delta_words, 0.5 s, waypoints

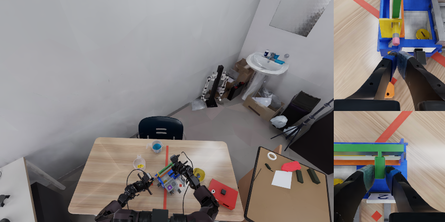R 61 1119 453, -38 79 48, 78 -1 62, 12. L -84 1149 371, 67 52 53, 62 0 -79, 0. Camera 1238, 1 74 67, 100 -1 0

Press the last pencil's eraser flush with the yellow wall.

R right 0 close 12 L right 18 down 2 away 16 tipaway 0
